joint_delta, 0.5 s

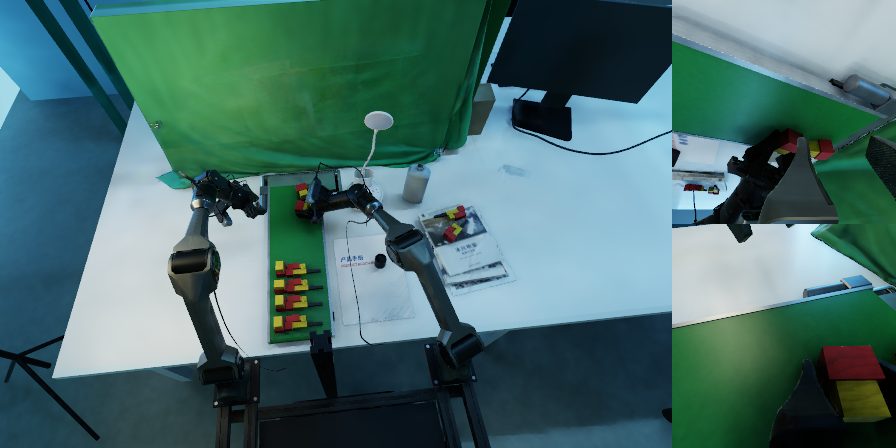R joints 24 150 -125 68 47 -91, 515 94 49, 22 84 -50, 97 -26 -2, 49. L joints -1 119 -106 -27 66 -106, 486 228 123, 24 -43 -87, 89 46 2, 52. Camera -173 15 1040, 53 -3 -85, -8 -100 -2

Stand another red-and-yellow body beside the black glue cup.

R501495508505485491499 L500500500500500500501
